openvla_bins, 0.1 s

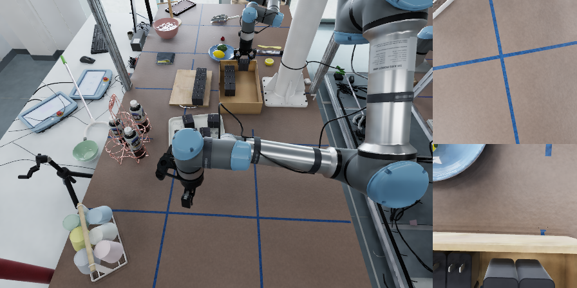R 175 -520 1470, 0 58 81, 100 2 -1, 65. L -80 167 802, -4 54 84, 24 -81 54, 88. Camera 1008, 0 -57 -82

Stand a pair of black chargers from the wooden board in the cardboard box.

128 131 132 128 128 128 74 128 128 128 128 128 128 255
